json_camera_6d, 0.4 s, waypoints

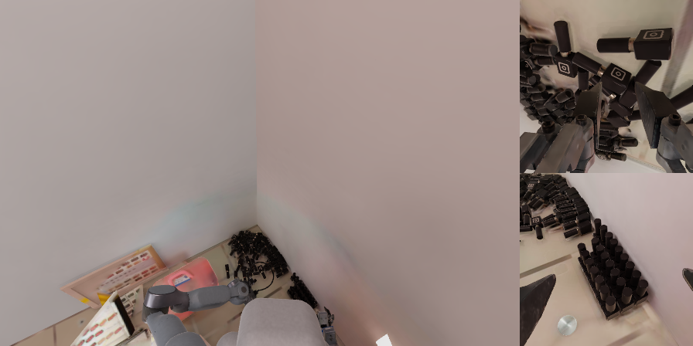R 257 648 1190, -8 -19 98, 99 -9 7, 101. L -60 616 1411, 13 23 96, -82 58 -3, 28. Camera 1539, 0 -68 -73
{"right": {"position": [0.257, 0.648, 1.190], "rotation": [-0.074, -0.977, -0.198, 0.994, -0.088, 0.067], "gripper": 0.101}, "left": {"position": [-0.060, 0.616, 1.411], "rotation": [0.563, 0.784, -0.261, -0.817, 0.577, -0.028], "gripper": 0.028}}

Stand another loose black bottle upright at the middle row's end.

{"right": {"position": [0.257, 0.648, 1.190], "rotation": [-0.074, -0.977, -0.198, 0.994, -0.088, 0.066], "gripper": 0.101}, "left": {"position": [-0.126, 0.644, 1.418], "rotation": [0.136, 0.986, -0.101, -0.991, 0.136, -0.006], "gripper": 0.028}}
